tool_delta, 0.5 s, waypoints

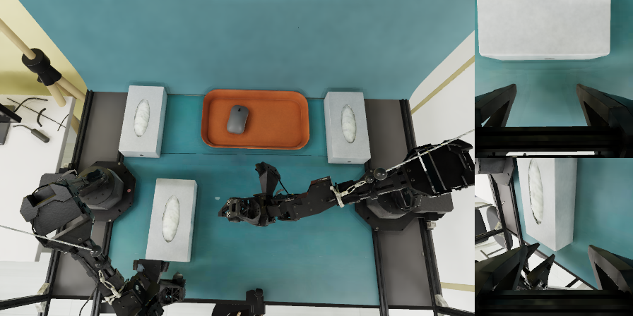R -16 846 125, -72 69 2, 69 72 -2, 65. L -212 969 -28, 6 87 49, 100 -3 -6, 65. Camera 1021, 0 95 33, 100 0 0

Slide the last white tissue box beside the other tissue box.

R499502502500500500499 L493497510503508501499
